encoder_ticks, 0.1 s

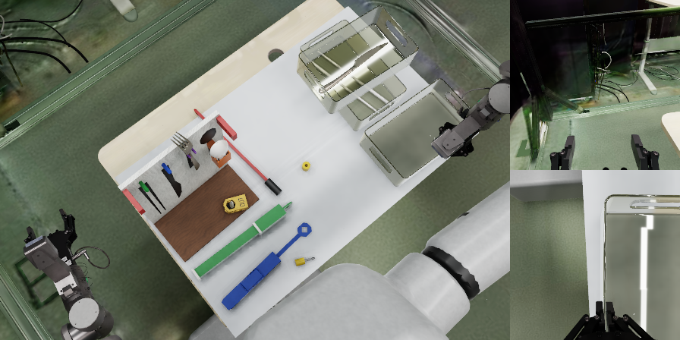R joints 53 98 -110 -72 9 -38 36, 131 -583 69, 1 27 -96, 100 -7 -1, 3. L joints -2 14 10 -77 -11 3 -1, 577 246 120, 95 -13 -27, -14 -99 -3, 70. Camera 109 34 1206, 23 -20 -95, -64 -77 0
2647,3164,791,1231,2152,1621,2459,3,2024,2203,2161,1173,1920,2084,2035,70

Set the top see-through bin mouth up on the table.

2646,3162,789,1234,2151,1620,2457,0,2024,2203,2161,1173,1920,2084,2035,70
